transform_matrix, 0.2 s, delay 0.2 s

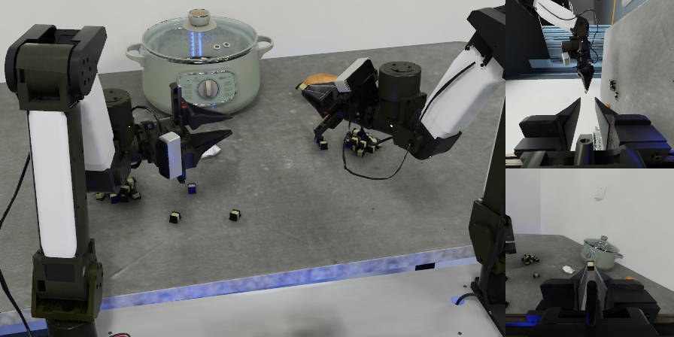R 367 -107 167, 80 60 -6, 59 -77 25, 12. L 293 51 160, 20 -98 0, 1 0 -100, 25. Camera -756 208 748, 83 -16 -53, -19 -98 0
right matrix: -0.101 0.591 0.800 0.367 0.240 -0.766 0.596 -0.107 0.966 0.252 -0.064 0.167; gripper: 0.012
left matrix: -0.979 0.008 0.201 0.293 -0.201 0.003 -0.979 0.051 -0.008 -1.000 -0.002 0.160; gripper: 0.025

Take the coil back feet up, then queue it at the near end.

right matrix: 0.199 0.454 0.868 0.383 0.218 -0.884 0.413 -0.138 0.956 0.107 -0.275 0.118; gripper: 0.000
left matrix: -0.979 0.008 0.201 0.293 -0.201 0.003 -0.980 0.051 -0.009 -1.000 -0.001 0.161; gripper: 0.026
